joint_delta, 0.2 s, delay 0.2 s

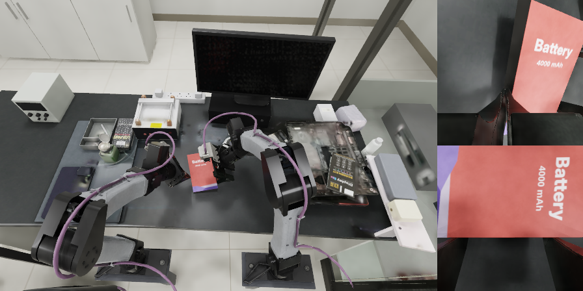R joints 20 113 75 -45 -45 -83, 320 -14 48, -16 70 -70, 97 25 2, 86. L joints -14 80 34 -5 11 -50, 295 94 55, 56 -34 -76, 33 -74 58, 0. Camera -90 -34 834, 56 1 -83, 3 -100 1

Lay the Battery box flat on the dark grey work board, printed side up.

R606505520598490674501 L640491502447637653500
